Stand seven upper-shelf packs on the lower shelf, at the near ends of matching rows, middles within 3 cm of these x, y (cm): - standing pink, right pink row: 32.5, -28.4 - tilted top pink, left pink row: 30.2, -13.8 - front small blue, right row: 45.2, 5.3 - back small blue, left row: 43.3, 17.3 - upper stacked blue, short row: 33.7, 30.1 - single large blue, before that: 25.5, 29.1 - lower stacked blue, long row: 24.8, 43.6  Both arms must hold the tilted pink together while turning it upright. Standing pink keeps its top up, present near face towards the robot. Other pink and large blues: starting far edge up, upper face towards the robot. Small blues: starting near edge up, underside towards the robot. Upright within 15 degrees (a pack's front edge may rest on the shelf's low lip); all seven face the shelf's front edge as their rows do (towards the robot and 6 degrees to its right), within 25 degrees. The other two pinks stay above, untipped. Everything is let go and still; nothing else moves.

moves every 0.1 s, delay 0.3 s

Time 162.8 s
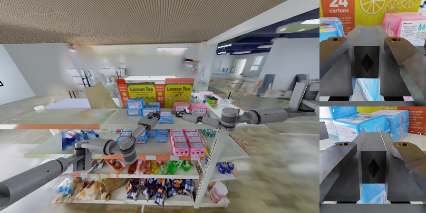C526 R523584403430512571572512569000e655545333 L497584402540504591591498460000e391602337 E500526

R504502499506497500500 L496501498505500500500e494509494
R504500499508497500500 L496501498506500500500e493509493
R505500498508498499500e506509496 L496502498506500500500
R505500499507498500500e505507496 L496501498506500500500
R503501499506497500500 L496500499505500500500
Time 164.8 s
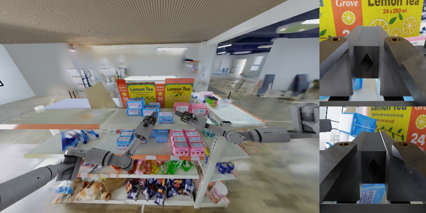C526 R530585399418485556558479579000e665566325 L490584399540474588591511461000e380609331 E500526

R500506500 L500506501501501500500
R500512501500502500500 L500512502500502500500
R500514501500503500500 L499514502500502501500
R499515500499502501500 L499514501500502501500
R499515500499502501500 L500514501500502501500
R500515500 L500514502500503501500
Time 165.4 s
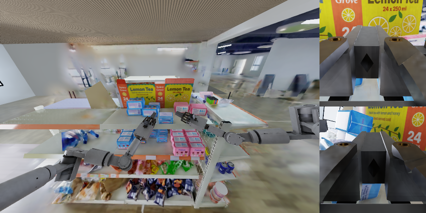C526 R531588400420485558560479577000e665569325 L490588399542473587591511460000e378609331 E500526

R500514501500502500500 L500514502
R499514501500503500500e492505505 L500513501499502501500
R494509500e490502507 L506508500
R489503500 L511504501
R489501500 L514502500
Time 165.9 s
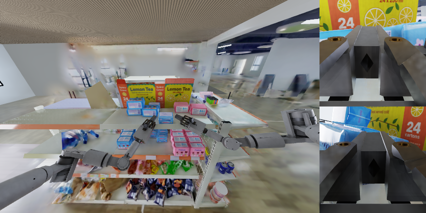C526 R531596400423485562563480575000e662573326 L490595400546474585589512456000e376610330 E500526

R490501499 L513501499
R493501499 L508500499
R495501500 L505500500
R495500500 L506501500
R497494499 L504494498
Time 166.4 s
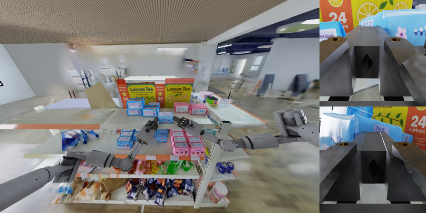C526 R526598400423485562564480574000e658574328 L495597400546475585589512456000e379610330 E500526

R499489497 L502489497
R500487497 L502487496
R500486497e500485504 L501487496
R499486496e499484504 L501486497
R499486496 L502486497
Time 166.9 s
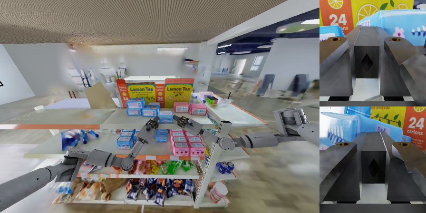C526 R526594401424485563565480574000e658572329 L495594400545475586589512457000e380610331 E500526

R499489497 L502490497
R499495498 L501496498
L502499499
L502500499
hold
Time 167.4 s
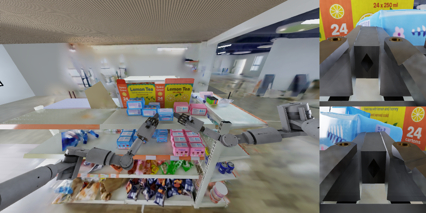C526 R526589400424485563565480574000e658567330 L495588399545475586589512457000e380609332 E500526

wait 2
R496500494502498500500 L498501494502501500500
R493500489504497500500 L495501489504501500500
R492501487504497499500 L494502487504500501500
R492501486504496499500 L495501486504500501500
R492501487504496499500 L494502487504501500500
R492501487504497498500e496497503 L494502488504501500500
R492501487504497499500e495496504 L495502488504500501500
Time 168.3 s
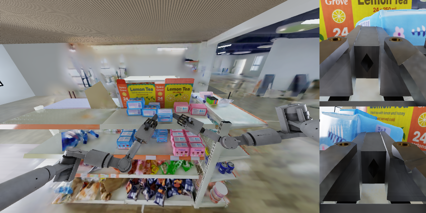C526 R523589396421482559561475575000e658569330 L492588394545470584589515457000e378610330 E500526

R492501487504497499500 L495502487504500501500
R492500487504496498500 L494501487504501501500
R492500486504496498500 L494502487504501501500
R492501487504497499500 L494502487504500500500
R492501486504497499500 L494501487504500500500
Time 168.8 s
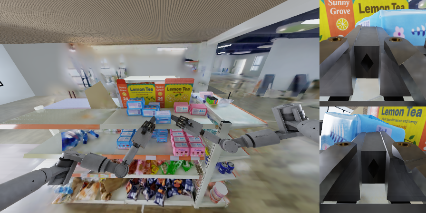C526 R519589389417481553556469577000e656569331 L488589388546464581589518457000e374612328 E500526

R493501486504497499500 L495502487503501501500
R493501487504497499500 L495502487504501501500
R492501487504497498500e493495505 L495502488504500501500
R492502488504497498500e492495506 L494503488503500500500
R492503487504498499500 L494503488504500501500
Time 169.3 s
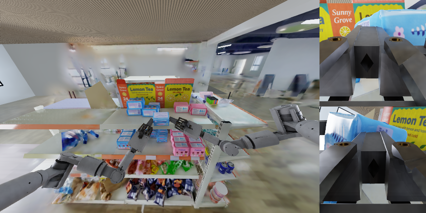C526 R515589383414479547551463577000e655570331 L485590381547458578588521458000e371613326 E500526

R491502487504498499500 L494503488504501501500
R491502487504498499500 L494503487504501501500
R492503487504498499500 L494504487504500501500
R492503487504498499500 L494504488503500500500
R492502487504498499500e492498505 L495503488503501500500
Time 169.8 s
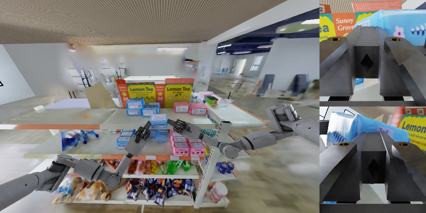C526 R511590377412478542548456576000e652570333 L481591375547453575588524460000e368614324 E500526

R492505489503500501500e488505505 L495506490
R492509491502503502500 L494509493502500501500
R492511491501504503500 L494510493
R491510491501504503500 L495510492502501501500
R492511492501504503500 L495510493
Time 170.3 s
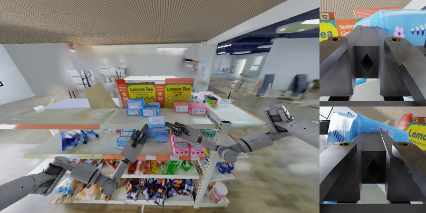C526 R507593372412475541548451573000e647574334 L477593370547450572588526461000e365616322 E500526

R492511492501504503500 L494510493502501501500
R492510492501503502500e483517500 L495510493
R492511494500504503500e480520499 L496510495
R493512495500506505500 L496511496
R493513495499507505500 L497513497
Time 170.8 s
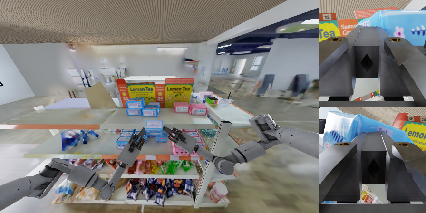C526 R504598368417470547556452568000e640587333 L473598367548448570588528461000e363617320 E500526

R493513496499506504500 L497512497
R493513496500506505500 L497512497
R493513496500507505500 L497512497e498499501
R493513495499507504500 L497512497500501501500e498498501
R493512496500506504500 L497511498
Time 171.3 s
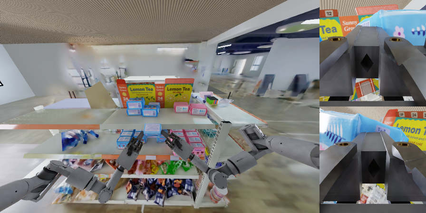C526 R501605367427463557568458560000e629600330 L470604366548448571588528461000e362618318 E500526

R493512496500506504500 L497511497
R492512495500506505500 L497512497499501501500
R493513495500506505500 L497512497
R492513494499506504500 L497512497
R492512496499506504500e472516484 L497512497
